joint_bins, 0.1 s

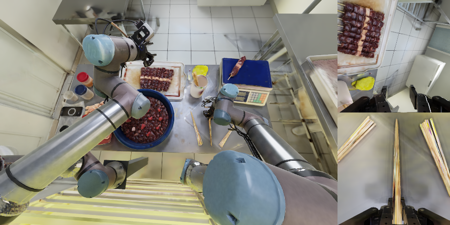R joints 70 -83 131 -129 -93 -19, 385 -318 15, -17 0 -99, 1 100 0, 16. L joints 54 -89 107 -158 -82 50, 622 56 368, 69 -34 -64, 73 26 64, 44. Camera 166 -49 812, 30 3 -95, 4 -100 -2

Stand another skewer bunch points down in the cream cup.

127 120 125 133 134 120 0 128 128 128 128 128 128 127
